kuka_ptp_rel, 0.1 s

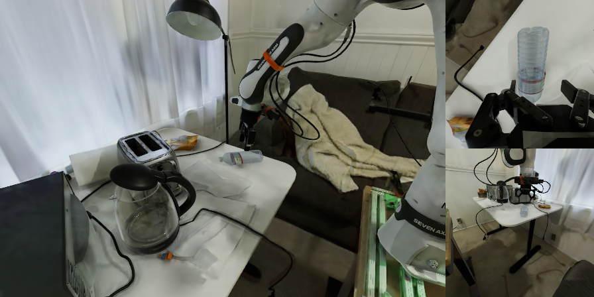R joints -27 25 9 -121 7 150 -66, 565 -173 90, 8 10 -99, -67 74 2, 81. Camera 223 560 552, 45 -73 -51, -85 -52 0

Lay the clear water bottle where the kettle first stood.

PTP_REL {A1 0.04, A2 0.86, A3 -0.02, A4 0.21, A5 -0.09, A6 0.62, A7 0.06}
GRIP(86.3)
